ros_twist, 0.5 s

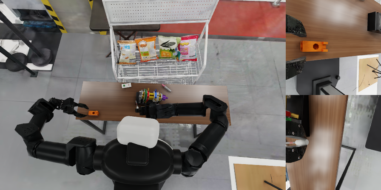R 331 31 127, 25 39 -89, -25 91 33, 13. L 313 417 69, -1 -65 -76, -100 1 1, 47. Camera 4 -26 1327, 35 2 -94, 5 -100 -1

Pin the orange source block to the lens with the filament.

right_twist: {linear: {x: 0.009, y: -0.009, z: 0.036}, angular: {x: 0.14, y: 0.06, z: -0.35}}
right_gripper: {position: 0.000}
left_twist: {linear: {x: 0.000, y: 0.001, z: 0.000}, angular: {x: 0.00, y: 0.00, z: 0.00}}
left_gripper: {position: 0.048}
